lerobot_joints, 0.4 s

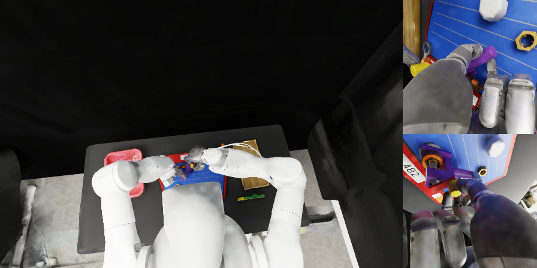R joints 90 -27 -22 84 -97 1 -4, 437 18 128, -7 16 -99, -85 -52 -2, 15, tips -46 -82 193, -43 -106 194, -26 -77 96, -8 -80 90, 10 -87 79. L joints 110 -11 -68 82 16 -7 -18, 396 72 57, -42 -57 -71, 41 57 -71, 15, tips -44 84 190, -44 108 192, -25 79 99, -6 81 93, 14 87 83. Camera 62 -8 1295, 43 -3 -90, -9 -100 -1
{"right_j1.pos": 90.4, "right_j2.pos": -26.5, "right_j3.pos": -22.5, "right_j4.pos": 84.4, "right_j5.pos": -96.7, "right_j6.pos": 1.1, "right_j7.pos": -3.8, "right_grip.pos": 16, "right_thumb_x.pos": -45.9, "right_thumb_y.pos": -82.5, "right_thumb_z.pos": 193.3, "right_index_x.pos": -43.3, "right_index_y.pos": -105.7, "right_index_z.pos": 193.9, "right_middle_x.pos": -26.5, "right_middle_y.pos": -77.1, "right_middle_z.pos": 95.6, "right_ring_x.pos": -8.4, "right_ring_y.pos": -80.3, "right_ring_z.pos": 90.4, "right_little_x.pos": 9.8, "right_little_y.pos": -86.6, "right_little_z.pos": 79.1, "left_j1.pos": 110.4, "left_j2.pos": -11.5, "left_j3.pos": -67.6, "left_j4.pos": 82.3, "left_j5.pos": 16.4, "left_j6.pos": -6.8, "left_j7.pos": -18.4, "left_grip.pos": 15, "left_thumb_x.pos": -43.9, "left_thumb_y.pos": 83.7, "left_thumb_z.pos": 190.4, "left_index_x.pos": -43.6, "left_index_y.pos": 107.6, "left_index_z.pos": 191.8, "left_middle_x.pos": -24.7, "left_middle_y.pos": 79.3, "left_middle_z.pos": 98.7, "left_ring_x.pos": -5.5, "left_ring_y.pos": 81.0, "left_ring_z.pos": 93.1, "left_little_x.pos": 13.8, "left_little_y.pos": 86.8, "left_little_z.pos": 83.5}

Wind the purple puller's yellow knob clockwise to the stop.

{"right_j1.pos": 89.5, "right_j2.pos": -20.2, "right_j3.pos": -21.2, "right_j4.pos": 78.0, "right_j5.pos": -95.1, "right_j6.pos": 2.4, "right_j7.pos": -3.4, "right_grip.pos": 0, "right_thumb_x.pos": -45.9, "right_thumb_y.pos": -82.4, "right_thumb_z.pos": 193.4, "right_index_x.pos": -43.3, "right_index_y.pos": -105.7, "right_index_z.pos": 193.9, "right_middle_x.pos": -26.5, "right_middle_y.pos": -77.1, "right_middle_z.pos": 95.6, "right_ring_x.pos": -8.4, "right_ring_y.pos": -80.3, "right_ring_z.pos": 90.4, "right_little_x.pos": 9.8, "right_little_y.pos": -86.6, "right_little_z.pos": 79.1, "left_j1.pos": 110.4, "left_j2.pos": -11.5, "left_j3.pos": -67.6, "left_j4.pos": 82.3, "left_j5.pos": 16.4, "left_j6.pos": -6.7, "left_j7.pos": -18.5, "left_grip.pos": 0, "left_thumb_x.pos": -44.1, "left_thumb_y.pos": 83.3, "left_thumb_z.pos": 190.7, "left_index_x.pos": -43.5, "left_index_y.pos": 107.5, "left_index_z.pos": 191.8, "left_middle_x.pos": -24.7, "left_middle_y.pos": 79.3, "left_middle_z.pos": 98.7, "left_ring_x.pos": -5.5, "left_ring_y.pos": 81.0, "left_ring_z.pos": 93.1, "left_little_x.pos": 13.8, "left_little_y.pos": 86.8, "left_little_z.pos": 83.5}
